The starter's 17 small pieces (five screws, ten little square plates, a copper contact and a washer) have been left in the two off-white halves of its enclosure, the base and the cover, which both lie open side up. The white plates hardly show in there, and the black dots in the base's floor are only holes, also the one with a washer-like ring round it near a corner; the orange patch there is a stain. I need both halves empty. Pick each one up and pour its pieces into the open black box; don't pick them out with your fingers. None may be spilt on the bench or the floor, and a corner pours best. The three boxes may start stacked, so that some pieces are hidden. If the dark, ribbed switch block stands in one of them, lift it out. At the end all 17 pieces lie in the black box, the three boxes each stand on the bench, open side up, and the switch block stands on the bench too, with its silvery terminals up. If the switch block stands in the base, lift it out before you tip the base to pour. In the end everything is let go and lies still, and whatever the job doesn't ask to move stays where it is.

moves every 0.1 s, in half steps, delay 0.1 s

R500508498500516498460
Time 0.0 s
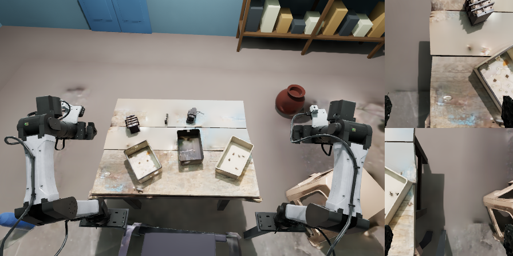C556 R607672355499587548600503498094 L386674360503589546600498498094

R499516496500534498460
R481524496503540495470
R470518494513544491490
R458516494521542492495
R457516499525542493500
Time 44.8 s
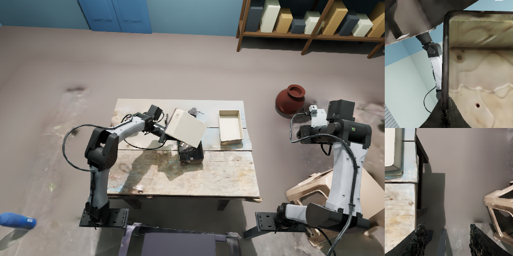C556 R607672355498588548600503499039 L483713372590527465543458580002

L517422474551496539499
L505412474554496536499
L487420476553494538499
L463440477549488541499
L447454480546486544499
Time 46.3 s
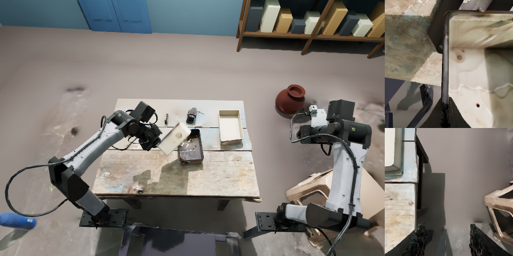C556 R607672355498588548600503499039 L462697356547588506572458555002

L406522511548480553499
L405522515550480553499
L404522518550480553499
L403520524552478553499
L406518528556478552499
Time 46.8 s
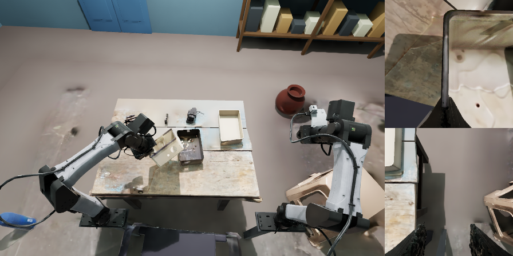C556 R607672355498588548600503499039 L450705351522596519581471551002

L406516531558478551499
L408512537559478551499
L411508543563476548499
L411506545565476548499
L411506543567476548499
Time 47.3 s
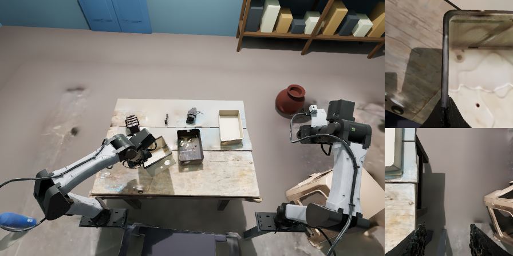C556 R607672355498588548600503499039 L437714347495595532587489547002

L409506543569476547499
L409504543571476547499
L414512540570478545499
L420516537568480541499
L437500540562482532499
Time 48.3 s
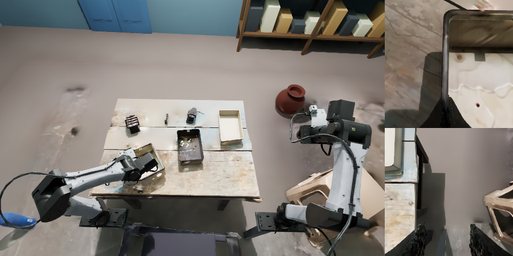C556 R607672355498588548600503499039 L424732347470581551587501549002

L462502522535490521498
L459504519531490522499
L458508515527490521499
L458508513524490519499
L457510509522490520499
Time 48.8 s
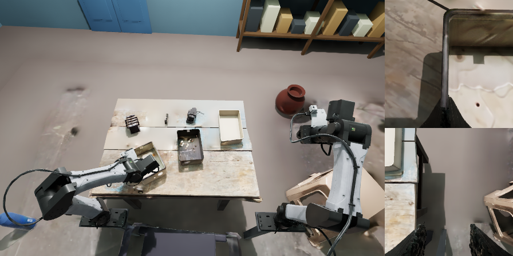C556 R607672355498588548600503499039 L425734349469577556587499549002

L459516508522490518499
L458520506520490518499
L460518504518490517499
L461516500515490515498
L461512498515490515499
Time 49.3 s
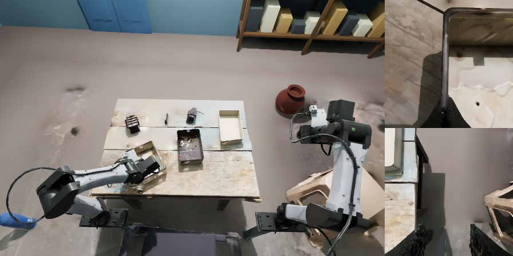C556 R607672355498588548600503499039 L424735350468575558587499549002

L461512498513490516499
L461512498513490514499
L461512498513490514499
L464508495511490514499
L466508495511492514499
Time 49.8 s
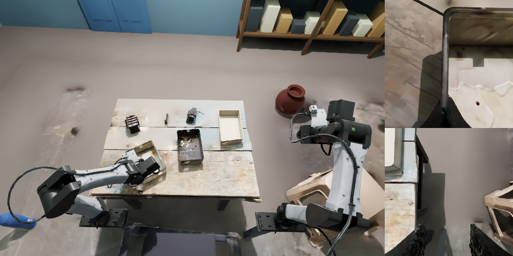C556 R607672355498588548600503499039 L424736350467573560587498549002

L466506495509492514499
L468504494509492513499
L468504494509492513499
L468504494509492513499
L466504495507492513499
L466504495509492513499
L466504495509492513499
L468504494507492513499
L466504495507492513499
L483504497509492513499
L500504500509492513499
L498504500508492511539
L494502499508492509539
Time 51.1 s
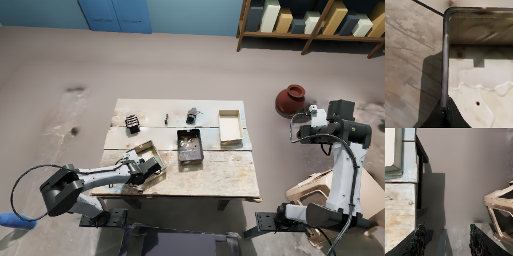C556 R607672355498588548600503499039 L425738350465573559586500551016

L488492502510496508524
L489486506512496508500
L491486508514498507500
L491486508512498508500
L494478501515492505500
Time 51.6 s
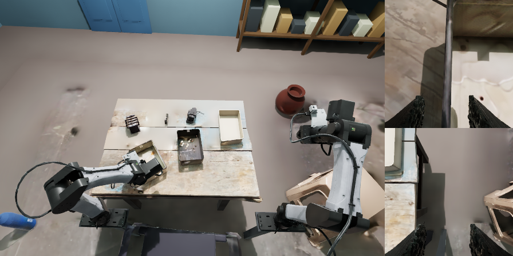C556 R607672355498588548600503499039 L425738349464573558585500553039

L497470496516488501500
L506448478514488499500
L509426465513488502500
L511404455508496509500
L503394446504500518500
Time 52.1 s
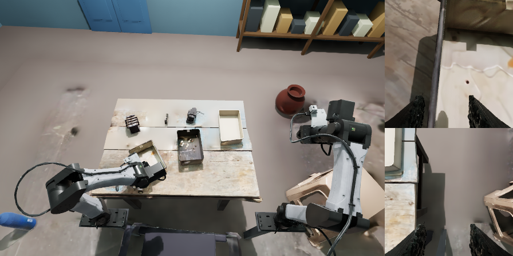C556 R607672355498588548600503499039 L432732345467573560583492555039

L474382444502502522540
L450374445501502522540
L422370449501500522535
L411366453501500522516
L420400469502500522508
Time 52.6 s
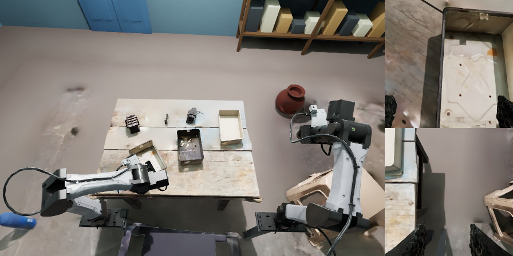C556 R607672355498588548600503499039 L433713335468572561585493553093

L435434483502500520500
L449462492502500520500
L463470497503500516500
L469472500503502514500
L472472502504502511500
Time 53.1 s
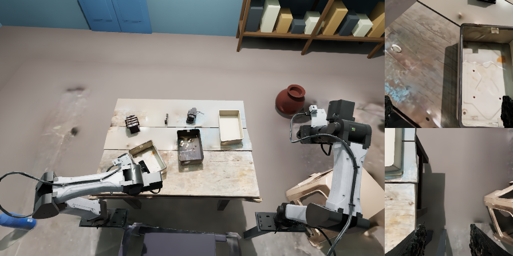C556 R607672355498588548600503499039 L428708332463571560584498554093

L476474503504502509500
L480476504506502507500
L487482505506502507500
L493490506503502505500
L497496505
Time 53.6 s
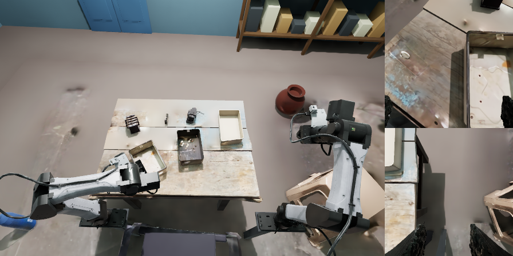C556 R607672355498588548600503499039 L425705332461569561584500554093

L501498504
hold
hold
hold
hold
hold
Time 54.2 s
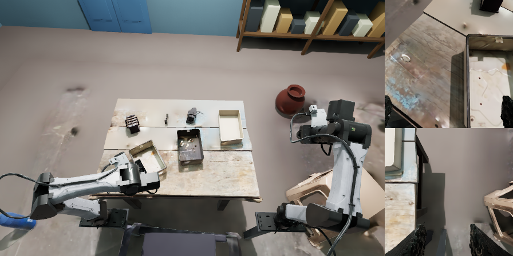C556 R607672355498588548600503499039 L425705332461569561585500553093

hold
hold
hold
hold
hold
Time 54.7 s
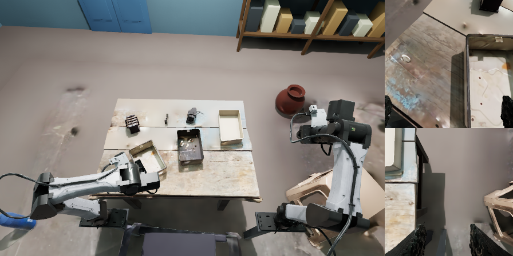C556 R607672355498588548600503499039 L425705332461569561585501553093

hold
hold
hold
hold
